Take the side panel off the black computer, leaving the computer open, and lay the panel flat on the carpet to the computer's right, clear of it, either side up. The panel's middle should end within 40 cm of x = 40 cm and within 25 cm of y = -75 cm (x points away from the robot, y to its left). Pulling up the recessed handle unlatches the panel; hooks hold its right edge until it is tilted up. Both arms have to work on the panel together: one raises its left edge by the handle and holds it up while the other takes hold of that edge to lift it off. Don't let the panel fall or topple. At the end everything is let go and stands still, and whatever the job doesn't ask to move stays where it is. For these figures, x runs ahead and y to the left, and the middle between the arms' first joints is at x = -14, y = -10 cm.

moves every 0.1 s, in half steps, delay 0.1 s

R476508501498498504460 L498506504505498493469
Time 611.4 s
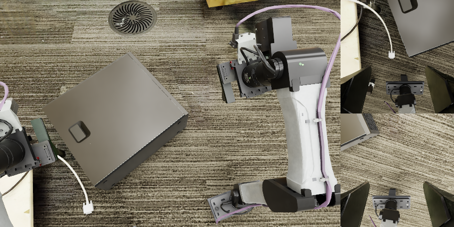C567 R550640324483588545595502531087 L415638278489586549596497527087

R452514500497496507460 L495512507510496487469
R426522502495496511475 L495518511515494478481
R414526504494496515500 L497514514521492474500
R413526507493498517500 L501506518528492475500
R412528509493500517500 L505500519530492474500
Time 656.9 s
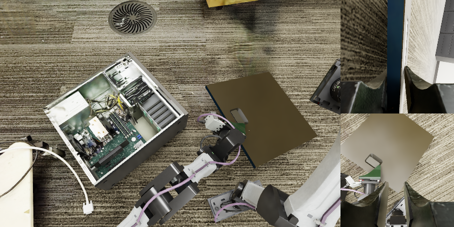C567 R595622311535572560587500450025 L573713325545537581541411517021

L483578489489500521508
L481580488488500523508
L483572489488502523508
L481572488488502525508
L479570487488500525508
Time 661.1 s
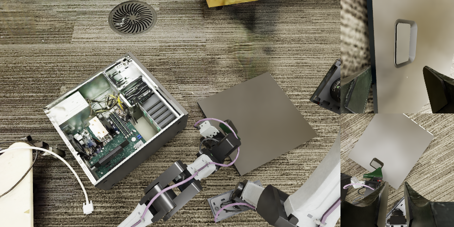C567 R595622311535572560587500450025 L561734319529559575567431528080

L456444469488502508500
L455422468487504505500
L454412466488504504500
L451402462488504504500
L450398458486504503500
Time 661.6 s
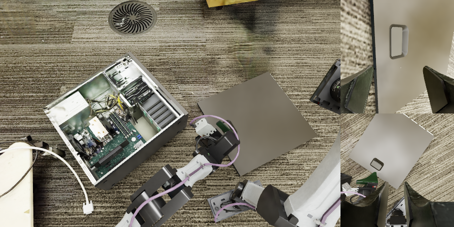C567 R595622311535572560587500450025 L554717317527559576568432529080

L455416458486506503500
L457436458485506505500
L466478462482506506500
L473510465482506508500
L481526468482506508500
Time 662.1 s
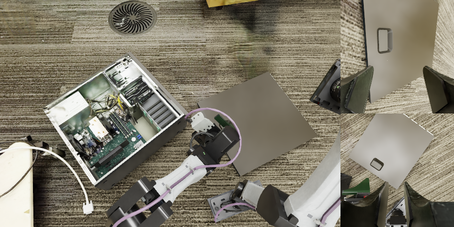C567 R595622311535572560587500450025 L550701315527558577567431528080

L484524470482506506500
L487520473484506502500
L489518474484506502500
L492512477487506501500
L498502484490504498500
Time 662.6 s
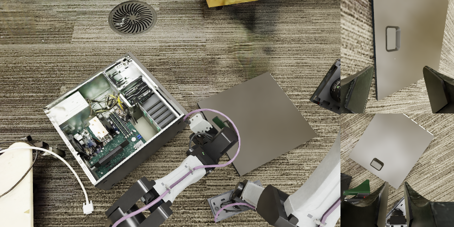C567 R595622311535572560587500450025 L547704312525563574570436531080

L503494488495504496500
L504494495
L503498497
hold
hold
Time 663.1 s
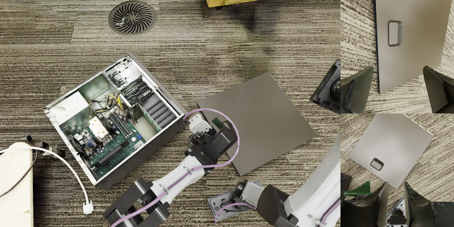C567 R595622311535572560587500450025 L547704311528564572570436531080

hold
hold
hold
hold
hold
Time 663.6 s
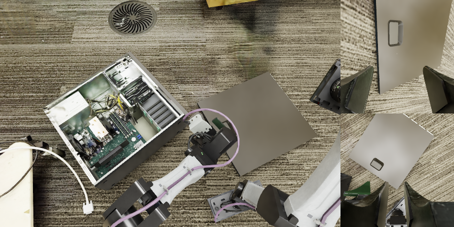C567 R595622311535572560587500450025 L547704311528564571570436531080

hold
hold
hold
hold
hold
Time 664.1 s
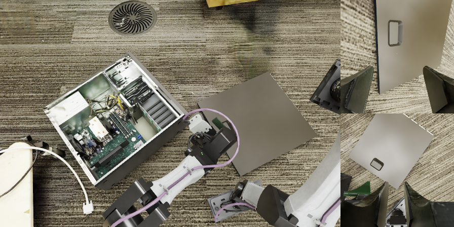C567 R595622311535572560587500450025 L547704311528564571570436531080

hold
hold
hold
hold
hold
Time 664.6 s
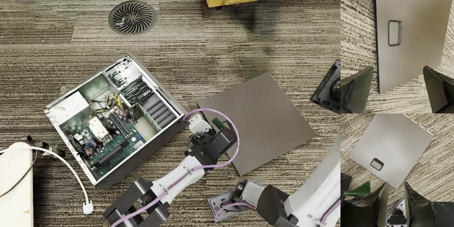C567 R595622311535572560587500450025 L547704311528564571570436531080

done
